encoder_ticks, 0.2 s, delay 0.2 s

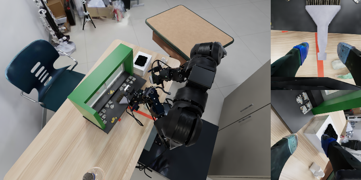R joints -28 54 -31 123 -22 -18 -46, 226 -189 159, 80 -6 -60, 50 -47 72, 36. L joints 2 4 41 99 11 34 70, 247 -6 110, 49 -4 -87, -8 -100 0, 47. Camera 66 328 902, 22 -45 -87, -90 -44 0
1728,2664,1691,3450,1796,1847,1519,36,2065,2096,2514,3170,2171,2440,2845,47

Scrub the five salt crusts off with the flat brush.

1725,2666,1691,3452,1794,1848,1521,36,2057,2112,2520,3152,2176,2445,2842,46
